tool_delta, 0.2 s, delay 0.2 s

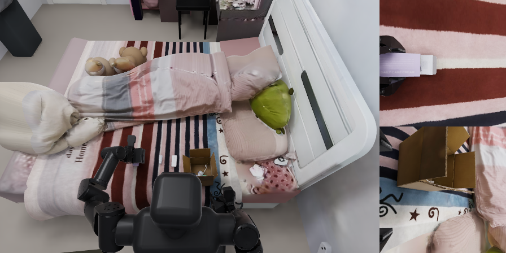R 182 1226 373, -15 55 82, 99 2 17, 105. L -354 1331 613, 0 95 32, 100 0 -1, 37. Camera 1360, 1 83 55, 100 -1 0

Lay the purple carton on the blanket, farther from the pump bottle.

L496500509501499499515
